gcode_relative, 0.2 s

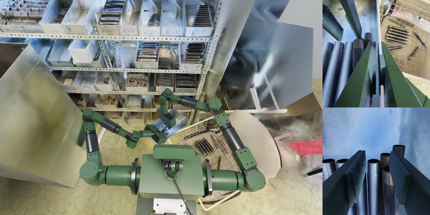R 414 11 265, -22 -17 -96, -70 -66 27, 28. L 347 26 302, 35 -62 -70, -73 -65 21, 3. Camera -177 33 1463, 54 3 -84, 4 -100 -1

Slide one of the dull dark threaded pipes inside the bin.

T1 G91 G1 X-2.3 Y1.7 Z9.5
T2 G91 G1 X1.5 Y0.2 Z-0.3 A0.1 B-0.1 C0.2 S0.0
